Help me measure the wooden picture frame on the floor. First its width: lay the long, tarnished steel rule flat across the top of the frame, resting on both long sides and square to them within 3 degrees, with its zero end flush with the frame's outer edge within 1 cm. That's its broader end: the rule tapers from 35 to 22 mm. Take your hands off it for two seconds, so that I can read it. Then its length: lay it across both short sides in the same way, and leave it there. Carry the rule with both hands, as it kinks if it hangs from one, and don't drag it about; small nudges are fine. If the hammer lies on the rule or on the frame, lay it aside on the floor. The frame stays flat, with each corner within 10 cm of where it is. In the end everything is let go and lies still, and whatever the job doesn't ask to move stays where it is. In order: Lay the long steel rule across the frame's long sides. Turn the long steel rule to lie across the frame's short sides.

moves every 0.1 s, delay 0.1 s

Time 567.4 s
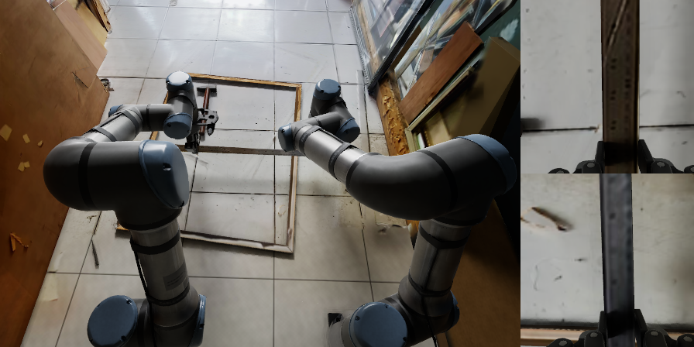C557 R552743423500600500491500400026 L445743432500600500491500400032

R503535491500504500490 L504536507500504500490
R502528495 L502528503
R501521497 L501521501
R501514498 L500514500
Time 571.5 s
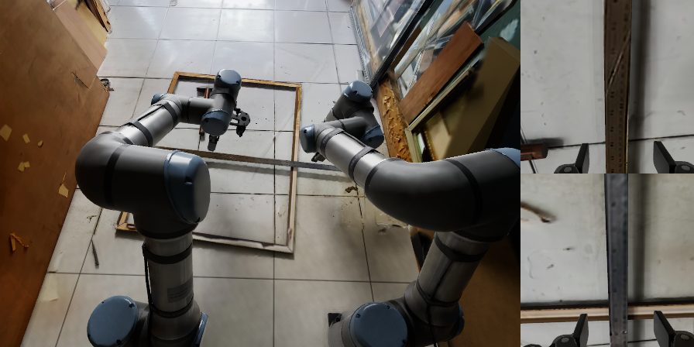C557 R552735422475597503488500401060 L459735432475597503488500401060

hold
hold
hold
hold
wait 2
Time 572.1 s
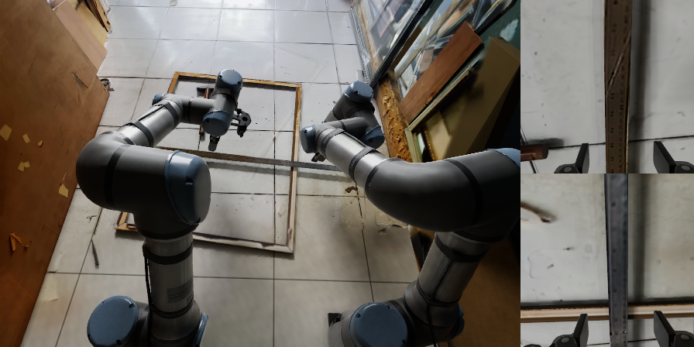C557 R552735422475597503488500401060 L460735432475597503488500401060

hold
hold
hold
hold
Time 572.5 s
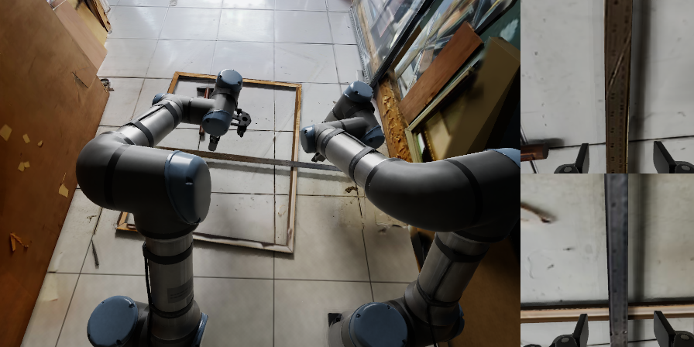C557 R553735422475597503488500401060 L460735432475597503488500401060

hold
hold
hold
hold
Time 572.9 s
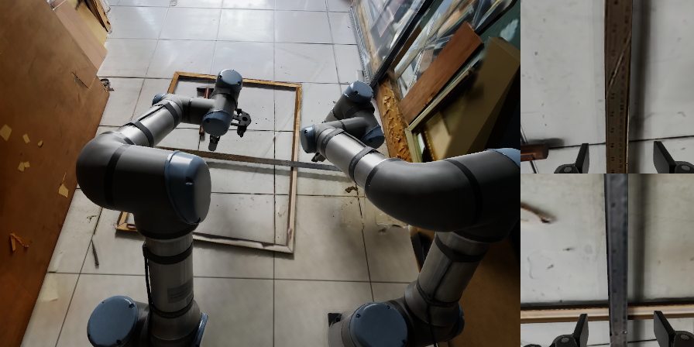C557 R553735421475597503488500401060 L460735432475597503488500401060

hold
hold
hold
hold
